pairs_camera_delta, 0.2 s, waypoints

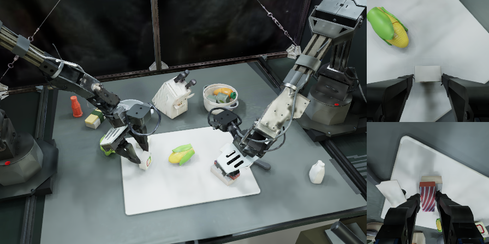R 127 125 862, -23 48 85, -79 42 -45, 23. L -117 91 891, 51 76 40, -39 62 -68, 37. Camera 708, 0 -75 -66

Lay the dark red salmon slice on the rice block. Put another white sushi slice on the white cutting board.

R: position x=-7 y=+2 z=+0 rotation rx=-1.0 ry=-0.2 rz=+0.8 grip=-11 | L: position x=-3 y=+12 z=+3 rotation rx=-0.7 ry=+0.5 rz=+1.3 grip=-11
